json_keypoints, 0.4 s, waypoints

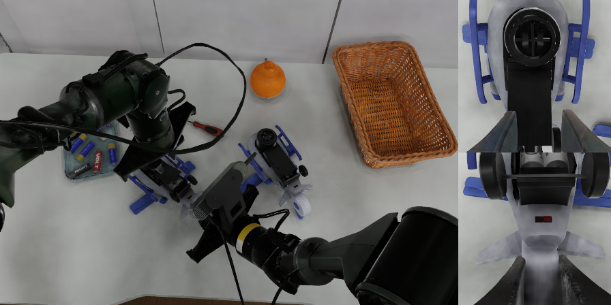R 276 72 62, 48 66 -58, 81 -59 0, 16. L 331 138 147, 3 -2 -100, 81 -58 3, 28. Camera 16 0 761, 48 4 -88, 7 -100 0
{"right": {"points": [217.7, -7.0, 132.1, 261.0, 82.2, 62.2, 290.0, 61.0, 62.4]}, "left": {"points": [327.6, 140.2, 266.4, 350.2, 123.7, 147.3, 311.2, 151.6, 145.7]}}

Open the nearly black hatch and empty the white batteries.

{"right": {"points": [219.0, -5.2, 134.0, 269.3, 79.7, 65.1, 285.4, 67.9, 65.2]}, "left": {"points": [325.9, 138.0, 259.9, 344.9, 122.6, 140.0, 306.5, 150.6, 139.7]}}
